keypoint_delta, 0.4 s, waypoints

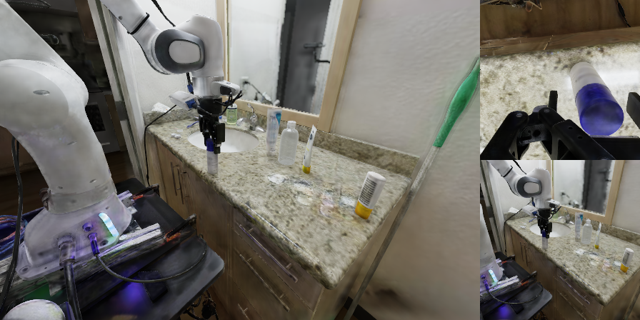R -88 241 566, 0 100 0, -53 0 85, 72. Camera 330, 1 45 90, 100 -2 0

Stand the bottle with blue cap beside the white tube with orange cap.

R499514501499500504502500496
